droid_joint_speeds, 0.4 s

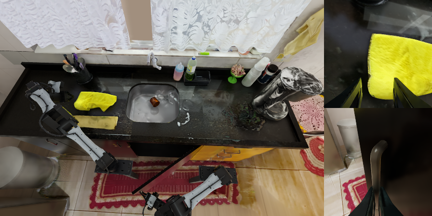R joints 126 178 74 76 56 23, -136 132 -204, 39 88 -26, 91 -40 0, 9. L joints 53 144 136 -67 33 40, 400 672 91, 56 -16 -81, 7 -97 25, 42. Camera -93 14 919, 48 3 -88, 7 -100 0

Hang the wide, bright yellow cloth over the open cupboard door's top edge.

[0.00, -0.01, 0.01, -0.01, -0.01, 0.00, 1.00, 0.00, 0.00, 0.00, 0.00, 0.00, 0.00, 0.58]
